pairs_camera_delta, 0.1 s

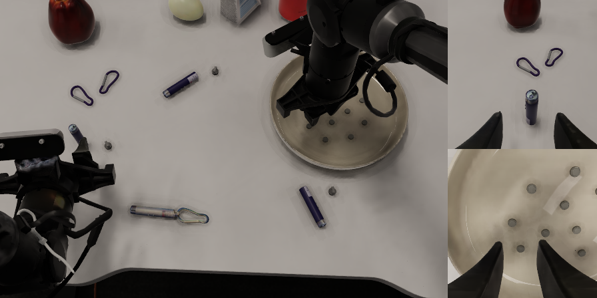R 138 -56 743, 4 43 90, 87 -47 18, 25. L -217 0 709, -7 -54 84, 100 -9 3, 38. Camera 715, -2 -41 -91

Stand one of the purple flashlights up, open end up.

R: position x=-6 y=-2 z=+5 rotation rx=+0.1 ry=-0.7 rz=-0.1 grip=-1 | L: position x=+0 y=+0 z=+0 rotation rx=-0.1 ry=+0.0 rz=+0.0 grip=-1
